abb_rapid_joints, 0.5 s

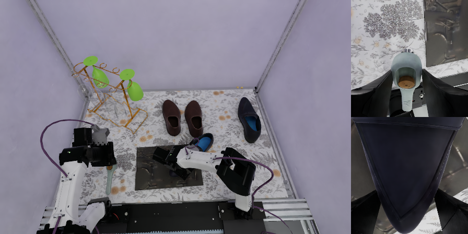R joints 61 108 72 -55 25 105, 198 -28 46, 36 -22 -90, -67 -74 -9, 76. L joints 7 59 54 -62 17 5, 199 285 157, 42 -22 -88, -7 -98 21, 43. Camera -123 -7 973, 56 -1 -83, -2 -100 0
T_ROB_R: MoveAbsJ [61.2,107.9,71.9,-55.1,24.7,105.0], vmax, fine, tool0;
T_ROB_R: g_MoveTo 76.4;
T_ROB_L: MoveAbsJ [7.1,59.2,54.5,-61.8,16.7,5.4], vmax, fine, tool0;
T_ROB_L: g_MoveTo 42.5;

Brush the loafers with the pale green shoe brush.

T_ROB_R: MoveAbsJ [61.7,108.3,71.7,-59.5,25.6,107.7], vmax, fine, tool0;
T_ROB_R: g_MoveTo 37.2;
T_ROB_L: g_MoveTo 0.0;
